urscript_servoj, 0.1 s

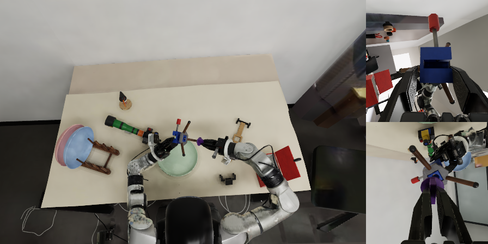R joints -64 -82 38 -13 -89 -40 -30, 313 -74 237, 39 82 -41, -87 48 15, 7. L joints -40 17 5 37 -96 67 -40, 343 36 193, 38 -76 53, -19 50 85, 41. Camera 29 24 1023, 43 -3 -90, -3 -100 1
servoj([-1.1229, -1.4264, 0.6685, -0.2227, -1.5540, -0.6926, -0.5219]) # right
rq_move(233) # right
servoj([-0.6987, 0.3031, 0.0939, 0.6534, -1.6705, 1.1629, -0.6964]) # left
rq_move(132) # left

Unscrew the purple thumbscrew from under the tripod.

servoj([-0.7736, -1.4573, 0.6143, -0.2435, -1.3877, -0.3699, -0.5452]) # right
rq_move(255) # right
rq_move(255) # left
